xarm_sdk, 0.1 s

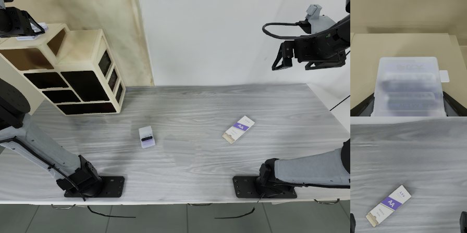R 275 -346 304, 49 1 -87, -1 -100 -2, 98. L 422 497 365, 82 4 -57, 5 -100 1, 56. Camera -100 -4 553, 60 2 -80, 1 -100 -3
right.set_servo_cartesian([274.8, -346.4, 304.1, -179.0, -29.3, -0.9])
right.set_gripper_position(850)
left.set_servo_cartesian([421.9, 497.2, 365.0, 179.3, -55.0, 3.6])
left.set_gripper_position(488)

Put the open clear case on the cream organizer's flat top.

right.set_servo_cartesian([274.8, -346.4, 304.0, -179.0, -29.3, -0.9])
left.set_servo_cartesian([419.1, 496.0, 361.1, 178.8, -53.7, 4.2])
left.set_gripper_position(389)
